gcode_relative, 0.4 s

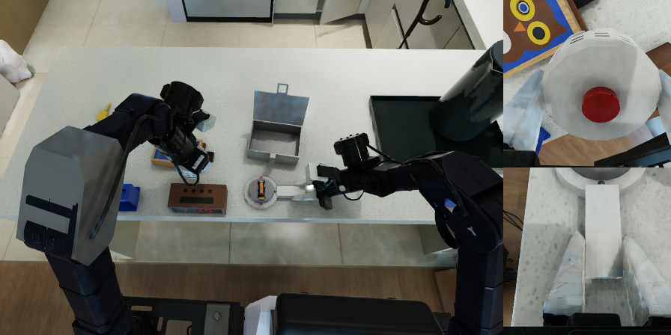R 331 -30 17, -3 82 -58, 100 4 1, 26. L 367 225 102, 16 -8 -98, -51 -86 -2, 74. Camera 72 74 691, 43 2 -90, 4 -100 0

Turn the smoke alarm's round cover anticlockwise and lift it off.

T1 G91 G1 X0.0 Y0.0 Z0.0 A0.0 B0.0 C0.0 S0.0
T2 G91 G1 X12.2 Y54.4 Z-3.0 A0.0 B0.1 C-6.4 S32.7
